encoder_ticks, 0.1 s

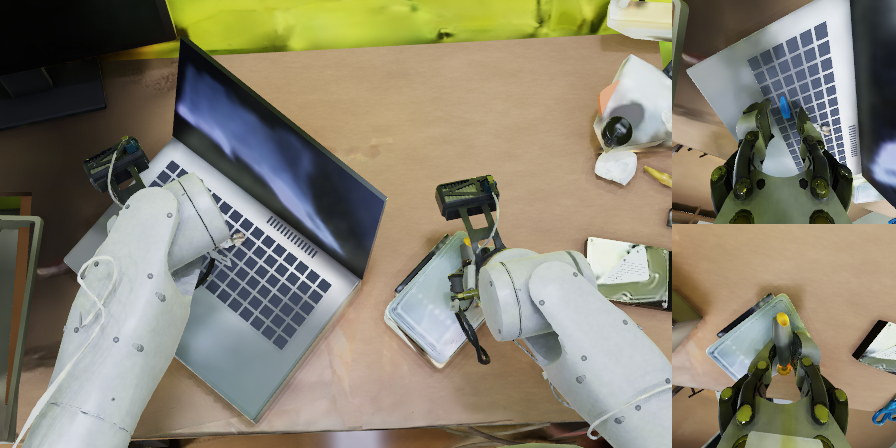R joints -71 -63 63 -94 -63 27 69, 435 -227 60, 38 0 -93, 0 -100 0, 19. L joints 37 -87 -46 -49 49 47 -58, 561 138 84, 33 11 -94, 33 -94 0, 31. Camera 189 12 1085, 32 -7 -94, -22 -97 0
1238,1333,2762,980,1330,2355,2829,19,2470,1060,1522,1487,2609,2580,1385,31

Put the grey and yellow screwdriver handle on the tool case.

1240,1331,2760,982,1330,2354,2830,0,2463,1039,1510,1525,2606,2595,1401,31
